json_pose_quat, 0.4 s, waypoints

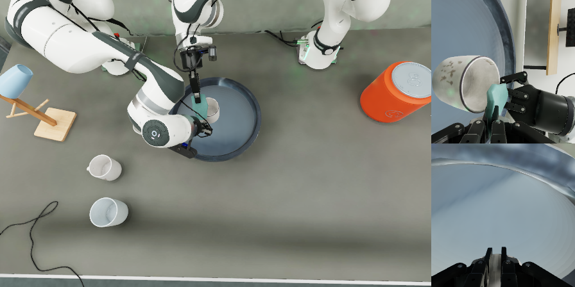R 434 -51 153, -46 23 -86, -45 -89 0, 15. L 370 -63 233, 83 11 -54, 54 6 84, 7. Camera 799 40 936, -34 -5 -94, 0 100 -5
{"right": {"position": [0.434, -0.051, 0.153], "rotation": [0.063, -0.938, 0.221, 0.260], "gripper": 0.015}, "left": {"position": [0.370, -0.063, 0.233], "rotation": [0.311, 0.583, 0.656, 0.363], "gripper": 0.007}}

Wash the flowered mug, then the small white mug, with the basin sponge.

{"right": {"position": [0.436, -0.053, 0.153], "rotation": [0.062, -0.939, 0.221, 0.258], "gripper": 0.000}, "left": {"position": [0.343, -0.009, 0.236], "rotation": [0.304, 0.576, 0.667, 0.361], "gripper": 0.000}}
